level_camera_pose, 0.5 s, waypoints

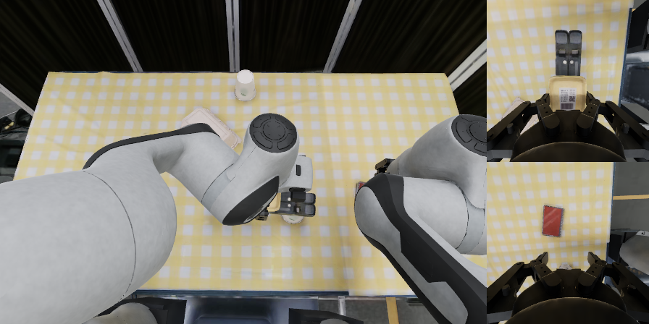R 293 663 174, 0 100 -1, -9 -1 -100, 85. L 40 706 203, 0 100 0, -8 0 -100, 70. Camera 841, -1 92 38, 100 1 0
R573666293500600499491499400085 L510677301500600500492500400070

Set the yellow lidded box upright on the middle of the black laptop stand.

L510660301500600500492500400085
